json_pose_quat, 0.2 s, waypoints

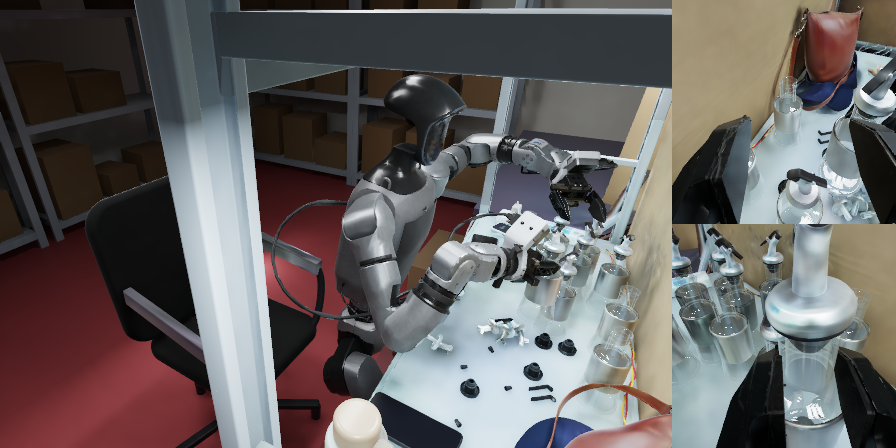R 289 27 198, 58 78 -24, 80 -60 0, 26. L 324 117 263, 45 -85 -26, -88 -47 1, 55. Camera 307 -717 610, -48 75 -46, 84 54 0
{"right": {"position": [0.289, 0.027, 0.198], "rotation": [0.277, -0.704, -0.354, -0.549], "gripper": 0.026}, "left": {"position": [0.324, 0.117, 0.263], "rotation": [0.314, 0.682, -0.408, 0.519], "gripper": 0.055}}

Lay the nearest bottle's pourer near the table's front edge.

{"right": {"position": [0.331, 0.019, 0.208], "rotation": [0.270, -0.709, -0.326, -0.564], "gripper": 0.000}, "left": {"position": [0.323, 0.094, 0.259], "rotation": [0.326, 0.672, -0.405, 0.528], "gripper": 0.056}}
